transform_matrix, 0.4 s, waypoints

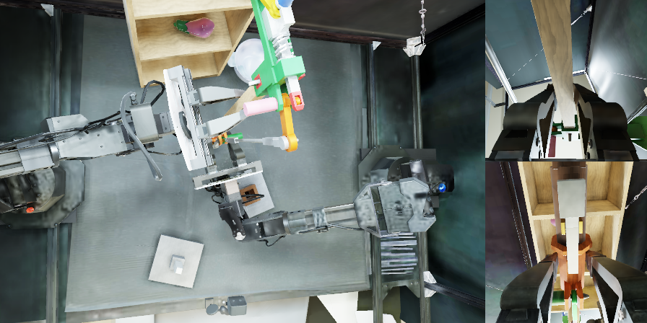R 103 76 174, 97 25 -1, -25 97 1, 27. L 111 73 411, 18 -85 50, 97 24 5, 14. Camera -4 200 850, 6 -26 -96, -1 -97 26
right matrix: -0.008 -0.251 0.968 0.103 0.005 0.968 0.251 0.076 -1.000 0.007 -0.006 0.174; gripper: 0.027
left matrix: 0.161 0.970 0.183 0.111 -0.478 0.238 -0.845 0.073 -0.863 0.049 0.502 0.411; gripper: 0.014

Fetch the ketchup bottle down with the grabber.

right matrix: 0.000 -0.242 0.970 0.103 -0.003 0.970 0.242 0.073 -1.000 -0.003 -0.001 0.173; gripper: 0.015
left matrix: 0.158 0.970 0.186 0.112 -0.463 0.239 -0.854 0.071 -0.872 0.049 0.486 0.408; gripper: 0.000
